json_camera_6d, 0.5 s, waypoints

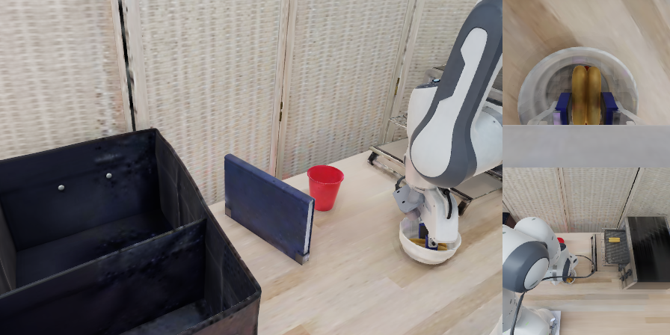R 335 138 828, 10 93 36, -10 37 -92, 31. Camera 560, 3 -86 -50
{"arm": {"position": [0.335, 0.138, 0.828], "rotation": [0.990, -0.054, -0.128, -0.099, 0.371, -0.923], "gripper": 0.031}}

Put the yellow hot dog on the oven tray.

{"arm": {"position": [0.373, 0.042, 0.834], "rotation": [0.996, -0.094, -0.002, 0.031, 0.352, -0.935], "gripper": 0.025}}
